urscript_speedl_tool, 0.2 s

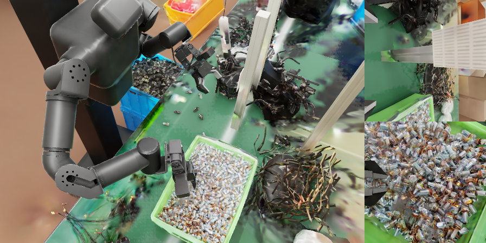R 29 1021 464, 26 96 -12, -96 25 -12, 15. L 152 910 889, 67 59 -45, -56 0 -83, 107. Camera 1133, 0 79 61, 100 0 0

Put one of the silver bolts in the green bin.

speedl(in_tool([0.003, -0.003, 0.008, 0.02, 0.02, -0.05]), a=5) # right
rq_move(186) # right
speedl(in_tool([0.000, 0.000, 0.000, 0.00, 0.00, 0.00]), a=5) # left
rq_move(0) # left
